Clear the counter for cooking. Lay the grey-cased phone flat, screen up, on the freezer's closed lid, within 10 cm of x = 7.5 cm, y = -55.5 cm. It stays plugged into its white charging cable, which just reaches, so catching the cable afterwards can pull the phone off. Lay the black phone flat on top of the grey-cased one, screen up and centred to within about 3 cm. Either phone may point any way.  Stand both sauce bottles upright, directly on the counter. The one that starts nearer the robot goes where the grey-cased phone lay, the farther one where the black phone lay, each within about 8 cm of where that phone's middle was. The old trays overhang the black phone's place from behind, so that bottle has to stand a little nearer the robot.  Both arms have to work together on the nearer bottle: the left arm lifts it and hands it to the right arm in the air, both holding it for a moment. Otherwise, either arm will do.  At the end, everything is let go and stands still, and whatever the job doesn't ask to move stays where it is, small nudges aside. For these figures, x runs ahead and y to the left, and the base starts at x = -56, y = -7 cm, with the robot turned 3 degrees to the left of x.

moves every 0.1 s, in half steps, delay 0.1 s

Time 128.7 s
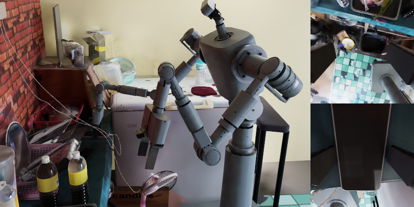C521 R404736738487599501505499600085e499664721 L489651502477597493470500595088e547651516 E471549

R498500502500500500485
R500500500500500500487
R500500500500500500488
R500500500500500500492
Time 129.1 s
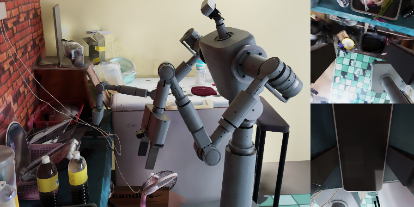C521 R404736737487599501505500600080e499664722 L489651502477597493470500595088e547651516 E471549

R500500502500500500492
R502488500500500500492
R502476500
R502472500
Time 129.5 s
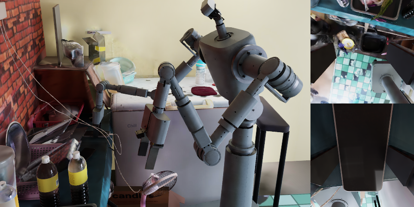C521 R405735738488599501506500600080e499664722 L489651502477597493470500595088e547651516 E471549

R502472500
R500484500
R498494500
Re502502510
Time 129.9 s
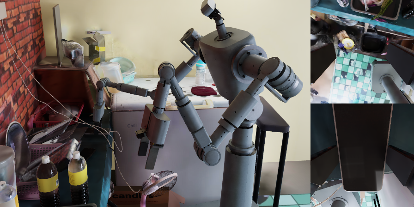C521 R405731739488599502506499600080e499664722 L489651502477597493470500595088e547651516 E471549

Re502502510
hold
hold
hold
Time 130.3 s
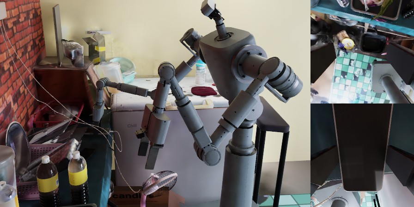C521 R405731737488599501505500600080e499664723 L489651502477597493470500595088e547651516 E471549

R503490508498502500490e501500504
R509458531494506501490e498500511
R520420557488512502490e495496519
R534390577485516505490e493496528
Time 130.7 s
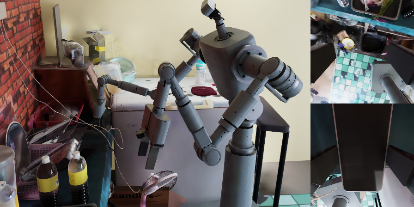C521 R407725742488599498508503600080e499664725 L489651502477597493470500595088e547651516 E471549

R550374587483518507490e494496534
R564370586483518507490e492494536
R572378577483514509490e492492536
R570394563486512511490e495494531
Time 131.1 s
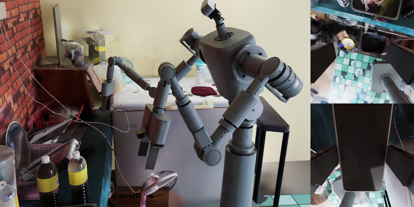C521 R419697758482598487520517597080e497663731 L490651502477597493470500595088e547651516 E471549

R558420545489510508490e496496525
R537454526495506505490e499498516
R514482510e501500504
R503496504
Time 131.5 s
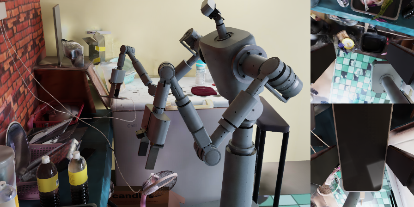C521 R430683767477596481525524594080e497662736 L489651502477597493470500595088e547651516 E471549

hold
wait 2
R515508528502510500490e505504507
R558524601507530493490e519512525
R618538678514554485490e533518551
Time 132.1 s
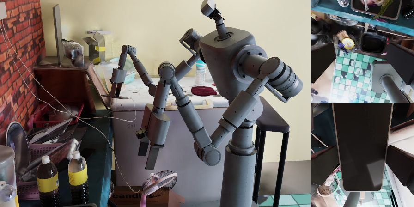C521 R433684772477596484530523593080e498663737 L490651502477597493470500595088e547651516 E471549

R669538719517570481490e546524565
R700528712519570479490e550520569
R691514669517560481490e546516557
R630504600510540488490e531510537
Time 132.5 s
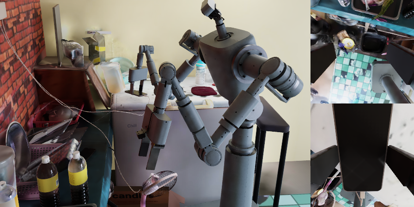C521 R469691814488599506573505569080e506667749 L490651501477597493470500595088e548651515 E471549

R553500536505516495490e513504514
R509500505
hold
hold
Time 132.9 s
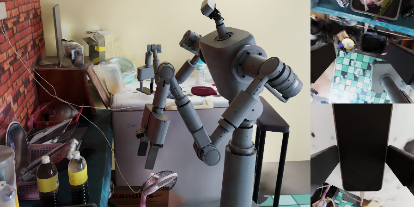C521 R482691824493599511581499559080e510668753 L489651502477597493470500595088e547651516 E471549

hold
hold
hold
R500510500
R500518500
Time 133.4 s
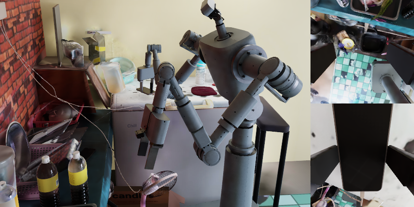C521 R481691824493599511581499559080e510668753 L489651502477597493470500595088e547651516 E471549

R500512498
R500512500
R500516500
R500512498
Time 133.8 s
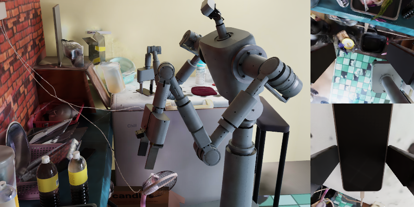C521 R481694824493599511581499559080e510669752 L489651502477597493470500595088e547651516 E471549

R500510498
R500512500
R500510500
R500504498500500500514
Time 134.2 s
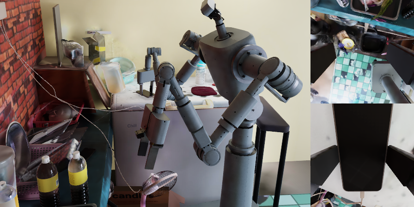C521 R481696824493599511581499559080e511670750 L489651502477597493470500595088e547651516 E471549

R500500498500500500509
R500500500500500500505
hold
hold
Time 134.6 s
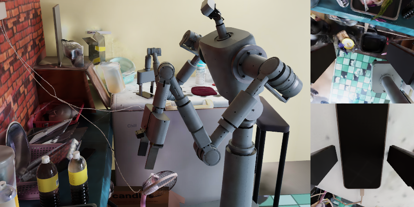C521 R481697823493599511581499559088e511670750 L489651502477597493470500595088e547651516 E471549

hold
R500488500
R500476500
R498472500
R498472502
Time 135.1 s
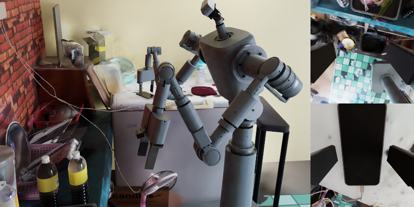C521 R481694823493599510581500559088e511669752 L489651502477597493470500595088e547651516 E471549

R498484502
R498496500
hold
hold
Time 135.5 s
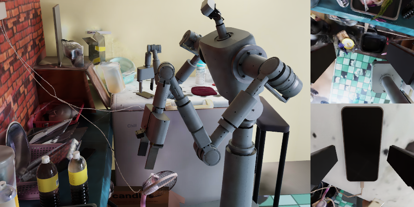C521 R481691824493599511581500559088e510668753 L489651502477597493470500595088e547651516 E471549

R491496497500498502500e500500500
R466488492505492505500e504502499
R434478481512486508500e509508494
R404470462517478513500e513510492
R383466435517470517500e518514489
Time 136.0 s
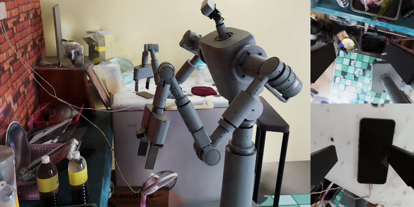C521 R470687820487598516576500565088e511669752 L489651502477597493470500595088e547651516 E471549

R371468403513464518500e521516490
R369474367511460518500e525516490
R379484334507458519500e529518489
R399496305501454516500e531518491
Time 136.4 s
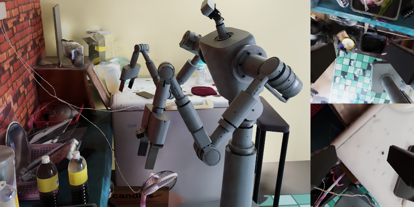C521 R442681797467593518555503583088e515672750 L489651502477597493470500595088e547651516 E471549

R428510285494452511500e529518493
R461522277489454508500e531518492
R491528288489458504500e532516494
R515532307488462500500e526512497
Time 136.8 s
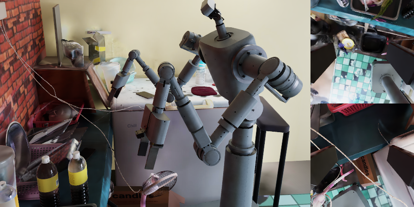C521 R429683751456590500524512596088e522676749 L489651502477597493470500595088e547651516 E471549

R529532341487470496500e522510498
R532526383491478495500e514506500
R521514433495488497500e508504501
R508504476e502502500
